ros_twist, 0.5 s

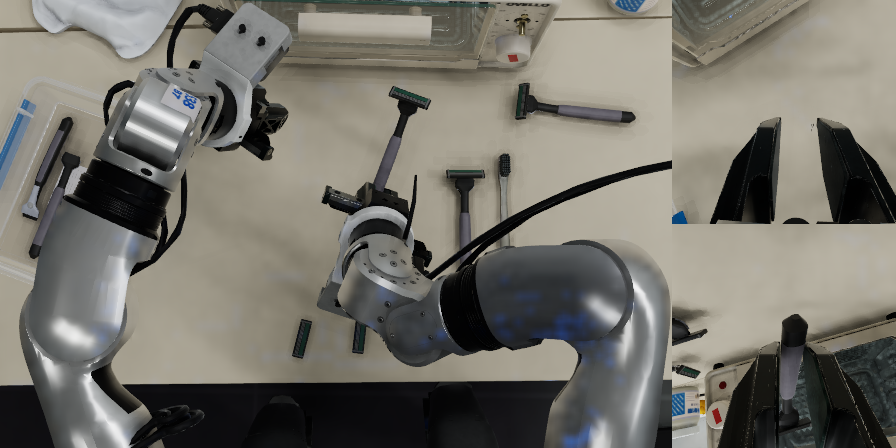R 310 -19 69, 60 -3 -80, 31 93 20, 12. L 384 79 106, 26 -37 -89, -61 -78 15, 21. Camera 150 -6 842, 17 4 -99, -2 -100 -4

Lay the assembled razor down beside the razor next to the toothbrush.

right_twist: {linear: {x: -0.034, y: -0.018, z: -0.004}, angular: {x: 0.06, y: 0.21, z: 0.23}}
right_gripper: {position: 0.000}
left_twist: {linear: {x: -0.007, y: 0.145, z: -0.012}, angular: {x: 0.14, y: 0.04, z: 0.17}}
left_gripper: {position: 0.019}
